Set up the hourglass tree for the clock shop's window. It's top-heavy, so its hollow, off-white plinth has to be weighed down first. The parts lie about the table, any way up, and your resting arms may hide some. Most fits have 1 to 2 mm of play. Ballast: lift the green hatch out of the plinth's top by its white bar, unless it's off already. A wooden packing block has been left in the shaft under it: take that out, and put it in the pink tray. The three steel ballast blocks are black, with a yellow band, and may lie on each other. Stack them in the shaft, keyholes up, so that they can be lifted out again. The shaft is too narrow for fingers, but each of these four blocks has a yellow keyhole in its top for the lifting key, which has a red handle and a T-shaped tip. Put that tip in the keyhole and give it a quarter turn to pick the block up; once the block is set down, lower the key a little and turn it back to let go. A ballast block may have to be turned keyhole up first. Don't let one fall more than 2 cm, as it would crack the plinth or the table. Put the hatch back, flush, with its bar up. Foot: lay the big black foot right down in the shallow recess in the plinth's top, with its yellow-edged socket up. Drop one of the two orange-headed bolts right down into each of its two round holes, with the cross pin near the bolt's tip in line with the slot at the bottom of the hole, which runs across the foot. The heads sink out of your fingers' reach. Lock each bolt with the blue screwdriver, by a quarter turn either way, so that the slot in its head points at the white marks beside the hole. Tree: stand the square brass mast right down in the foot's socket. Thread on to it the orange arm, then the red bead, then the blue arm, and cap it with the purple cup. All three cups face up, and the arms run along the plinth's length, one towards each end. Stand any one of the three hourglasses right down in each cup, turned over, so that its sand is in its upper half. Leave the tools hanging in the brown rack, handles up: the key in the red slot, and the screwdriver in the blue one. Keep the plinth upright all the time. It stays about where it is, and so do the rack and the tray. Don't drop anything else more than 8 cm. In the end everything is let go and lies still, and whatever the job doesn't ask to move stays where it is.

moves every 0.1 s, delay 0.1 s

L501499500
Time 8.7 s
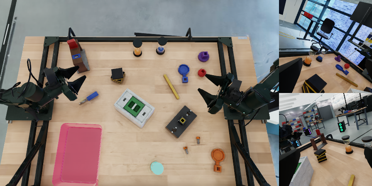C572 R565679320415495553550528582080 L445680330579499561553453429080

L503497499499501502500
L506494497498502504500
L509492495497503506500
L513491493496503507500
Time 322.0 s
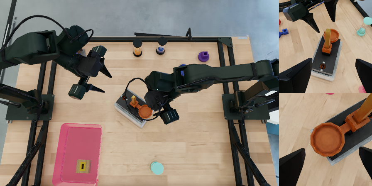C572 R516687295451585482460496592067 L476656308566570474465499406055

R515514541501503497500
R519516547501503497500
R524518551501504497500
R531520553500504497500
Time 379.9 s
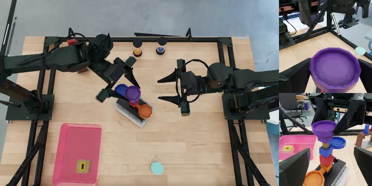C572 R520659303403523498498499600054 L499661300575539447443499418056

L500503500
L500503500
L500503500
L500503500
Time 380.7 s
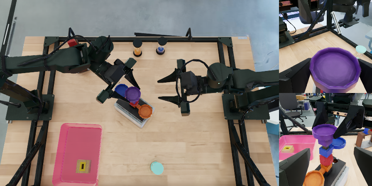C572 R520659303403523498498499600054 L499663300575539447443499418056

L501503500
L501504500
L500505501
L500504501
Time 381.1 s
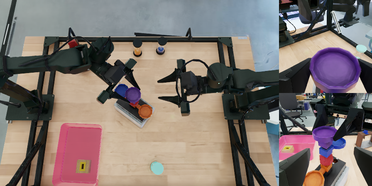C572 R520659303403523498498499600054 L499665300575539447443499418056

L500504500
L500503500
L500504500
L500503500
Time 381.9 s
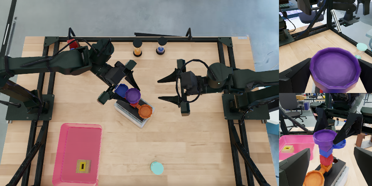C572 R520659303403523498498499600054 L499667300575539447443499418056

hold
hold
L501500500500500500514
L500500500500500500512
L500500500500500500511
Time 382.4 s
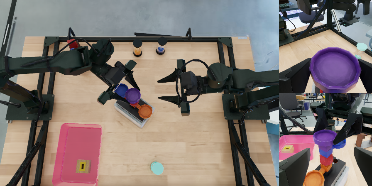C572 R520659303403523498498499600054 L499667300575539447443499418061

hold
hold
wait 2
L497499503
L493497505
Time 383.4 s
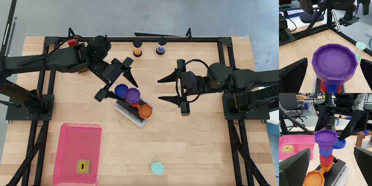C572 R520659303403523498498499600054 L496666303575539447443499418067

L495497503
L495497503
L496496502
L497497503
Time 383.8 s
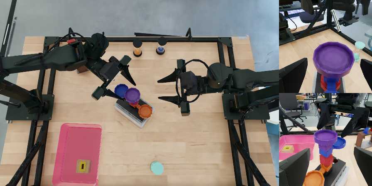C572 R520659303403523498498499600054 L494665304575539447443499418067

L497496503
L496496503
L496497502
L497498502
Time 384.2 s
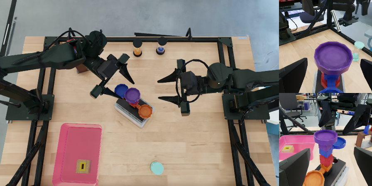C572 R520659303403523498498499600054 L493664305575539447443499418067

L498498501
L498495501
L498492501
L498491500
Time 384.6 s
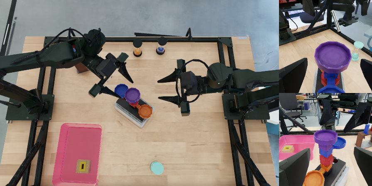C572 R520659303403523498498499600054 L492663306575539447443499418067

L499492501
L499495500
L500498500
hold
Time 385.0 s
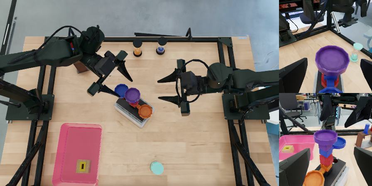C572 R520659303403523498498499600054 L491660306575539447443499418067

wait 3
L497501501501498501500
L489508501502492505500
L478518502503486509500
L470525505503481511500
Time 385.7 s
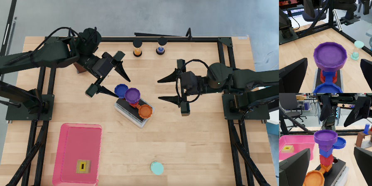C572 R520659303403523498498499600054 L488662306577543452448499415067

L467527508503480510500
L470525509503482508500
L480517506502488505500
L491508503501495503500
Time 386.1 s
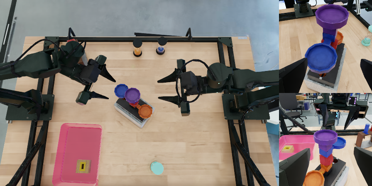C572 R520659303403523498498499600054 L476671308580555475471498404067

L498502500
hold
hold
hold
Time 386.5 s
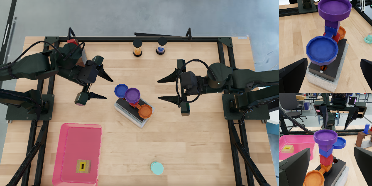C572 R520659303403523498498499600054 L475672308579556477473498404067

L501499498500499499500
L503499493501497499500
L506499487501495497500
L509496482501493495500
L509493479499491493500
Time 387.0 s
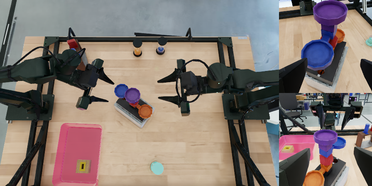C572 R520659303403523498498499600054 L477672304582554481477501403067

L507489477497491492500
L504488478496491491500
L501490482496493493500
L500495489497495495500
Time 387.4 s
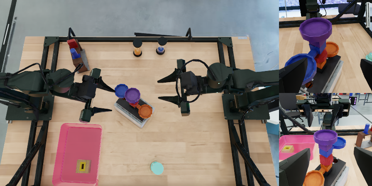C572 R520659303403523498498499600054 L480668295589544490489500401067

L500498496499498498500
hold
hold
hold
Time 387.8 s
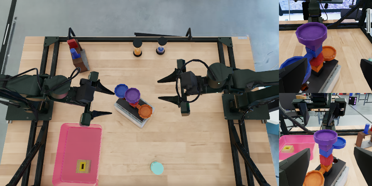C572 R520659303403523498498499600054 L480667293591542492492499400067

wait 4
R496504506500502500500
R488514523499510498500
R480528546498521496500
R478540567498530494500
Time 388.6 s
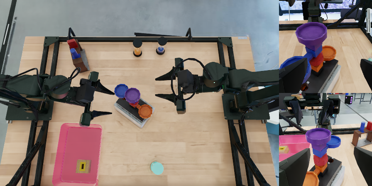C572 R517662309403525506506499600054 L480667293591542492492499400067

R483550580498536494500
R493555586499538494500
R505555583500538495500
R515549573501534496500
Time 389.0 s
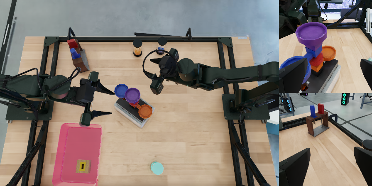C572 R511683341420533550553498585054 L480667293591542492492499400067

R518539555501527497500
R514524533501516498500
R505510513500506500500
R500502503
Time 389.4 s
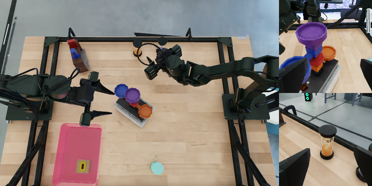C572 R517696360441535573577495564054 L480667293591542492492499400067

hold
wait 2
R498499501501501500500
R492499505504502501500
R485499509507504503500
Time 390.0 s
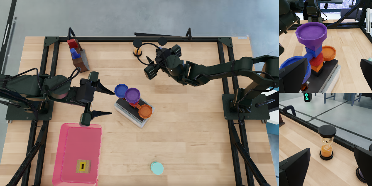C572 R516697361442534574577495563054 L480667293591542492492499400067

R480500513509507506500
R477501514511510507500
R477505515511511507500
R481511513511512507500
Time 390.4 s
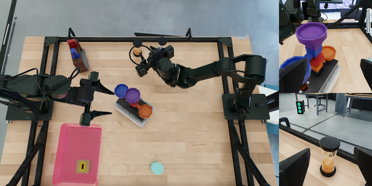C572 R508697366448520583584493554054 L480667293591542492492499400067

R485517510510513508500
R491521507508513508500
R496522504506512508500
R500522502505511506500
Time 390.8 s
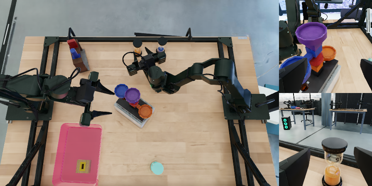C572 R502705370462503592592496538054 L480667293591542492492499400067

R501519500503508505500
R502512500502505503500
R501505500
hold
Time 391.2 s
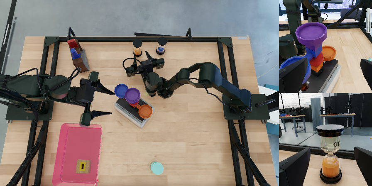C572 R503711371471497596596500529054 L480667293591542492492499400067

hold
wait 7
R499500505500500500505
R497500510500500500505
R497499513
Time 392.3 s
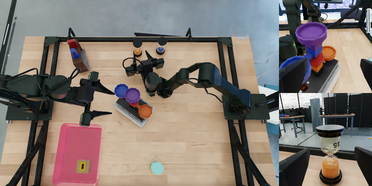C572 R503711372472497596596500528057 L480667293591542492492499400067

R496499513
R496499512
R496500512500501500500
R496500512
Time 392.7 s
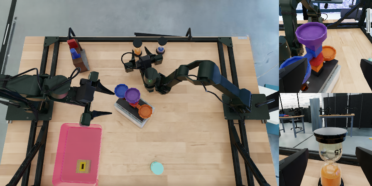C572 R501711376472497596596500528059 L480667293591542492492499400067

R496499512
R497499510
R498499507
R499500506
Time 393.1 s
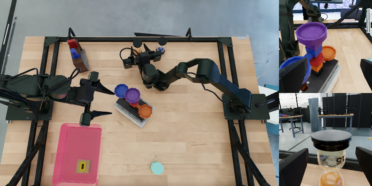C572 R500711381473497596596500527059 L480667293591542492492499400067

R499501506
R499499504
hold
R499500500500500500460
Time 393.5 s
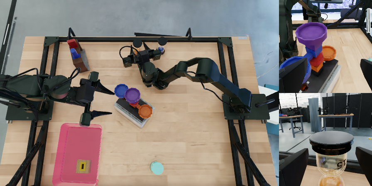C572 R500711383473497596596500527059 L480667293591542492492499400067

R499500500500500501460
R500500500500500501460
R500500500500500500466
R500501500500500500466
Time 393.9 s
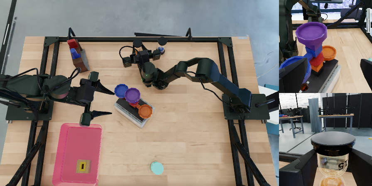C572 R499711383473497596596501527034 L480667293591542492492499400067

R500500500500500500466
R500495500
R501491500
R501488500
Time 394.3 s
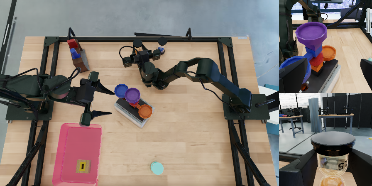C572 R499710383473497596596500527034 L480667293591542492492499400067

R500487500
R500487500
R501487500
R501487500
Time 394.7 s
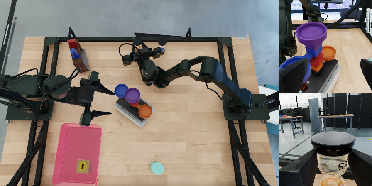C572 R499705383473497596596500527034 L480667293591542492492499400067

R500487500
R500492500
R500497500
hold
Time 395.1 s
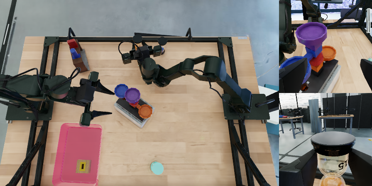C572 R499701382473497596596500527034 L480667293591542492492499400067

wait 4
R500499499
R500498497499500503490
R500495494499499506490
R500493491498498510490
R500491488497498513490
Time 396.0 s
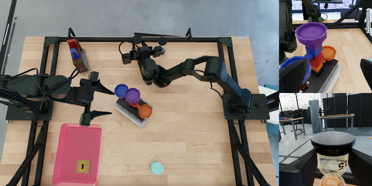C572 R499700381472497596596505528034 L480667293591542492492499400067

R499488484497498516490
R500487481496497518490
R501485479495496520490
R502484477494496522490
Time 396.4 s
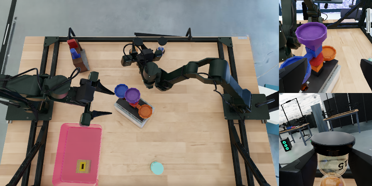C572 R499695374470495595591528530034 L480667293591542492492499400067

R502483476493496524490
R504482475493495526490
R505482474492495528490
R506482472491494529490
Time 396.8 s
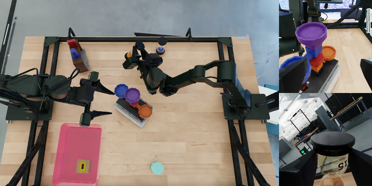C572 R500688365466494594577556531034 L480667293591542492492499400067

R507481472490494530490
R509482472489494530490
R511482472489494531490
R512483472488493531490
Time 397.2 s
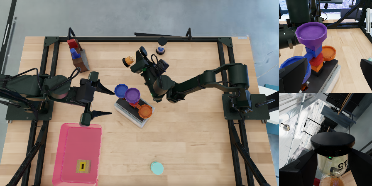C572 R504679353461492592540588525034 L480667293591542492492499400067

R513483473487493531490
R514484474487493530490
R515486475487493530490
R516486477487493529490
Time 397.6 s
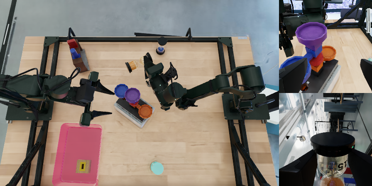C572 R509672342456491590497600509034 L480667293591542492492499400067

R516487478486493529490
R516488480486493528490
R516490482486493527490
R515492484486493525490
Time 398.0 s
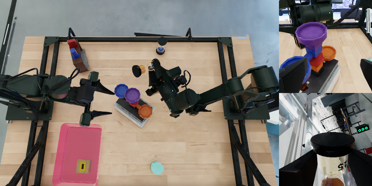C572 R516667334452490587459591488034 L480667293591542492492499400067

R515493485487494523490
R514494487488494521490
R514494489489495519490
R513495490489495517490
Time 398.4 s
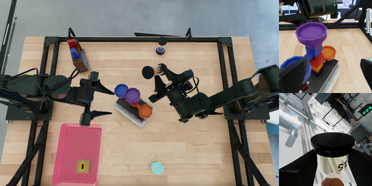C572 R522664328448490585436570469034 L480667293591542492492499400067

R511497492490496515490
R509497493492497513490
R507498495494498510490
R505498497496498507490
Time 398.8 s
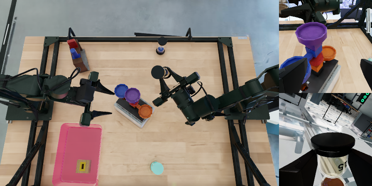C572 R526662325445490583426553458034 L480667293591542492492499400067

R503499499497499503490
hold
hold
hold
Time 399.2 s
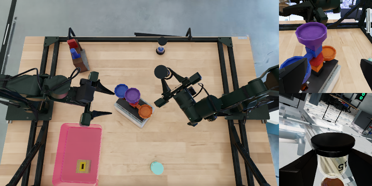C572 R528662325445491583424546455034 L480667293591542492492499400067

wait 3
R498501497500499501490
R493505491498496504490
R487510483495492506490
R482516475493489508490
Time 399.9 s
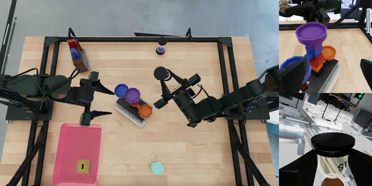C572 R526663322443490581424543451034 L480667293591542492492499400067

R479520469490487510490
R478523464488486510490
R479525461487485511490
R482526461486485510490
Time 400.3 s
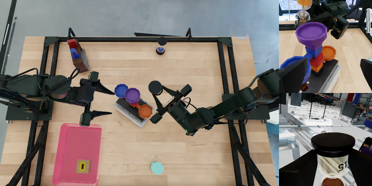C572 R519670312432492572429528436034 L480667293591542492492499400067

R485525463487486508490
R489522468488488506490
R492519474490491505490
R496512484494495503490
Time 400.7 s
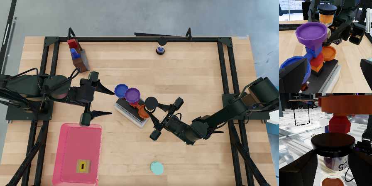C572 R513681296419496558442505419034 L480667293591542492492499400067

R498505494498498501490
hold
hold
hold
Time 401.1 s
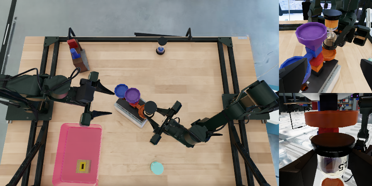C572 R512683293417497556444501417034 L480667293591542492492499400067

hold
R498501502
R496501503
R495501505499500499490
R495501504
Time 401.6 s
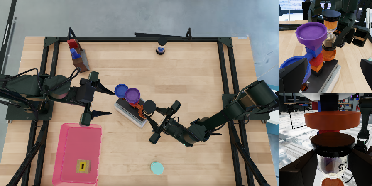C572 R511684294417497556444502417034 L480667293591542492492499400067

R496501503
R498501502
R498504502
R498504502
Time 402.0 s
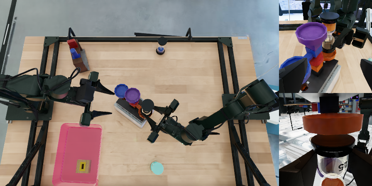C572 R510684295417498556444501417034 L480667293591542492492499400067

R498504502
R499502501
R500502500
R500502500
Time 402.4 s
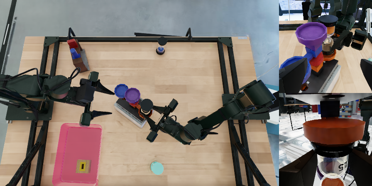C572 R509685295417498556444501417034 L480667293591542492492499400067

R500503501
R500502501
R500503500
R500503500
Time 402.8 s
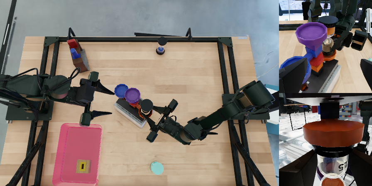C572 R509686295417498556444501417034 L480667293591542492492499400067

R500503500
R500503500
R500502500
R501502501
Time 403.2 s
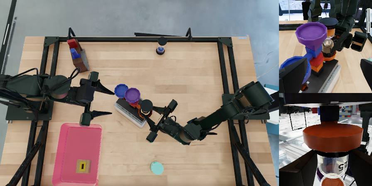C572 R509687295417498556444501417034 L480667293591542492492499400067

R501502501
R500503500
R500503500
R500503500
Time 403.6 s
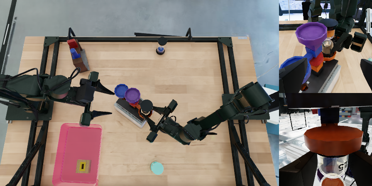C572 R509688295417498556444501417034 L480667293591542492492499400067

R500503501
R500502501
hold
hold
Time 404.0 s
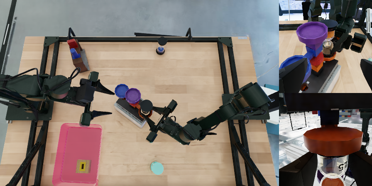C572 R509688295417498556444501417034 L480667293591542492492499400067

hold
R501501500500500499514
R501501500500500499512
R500500500500500500511
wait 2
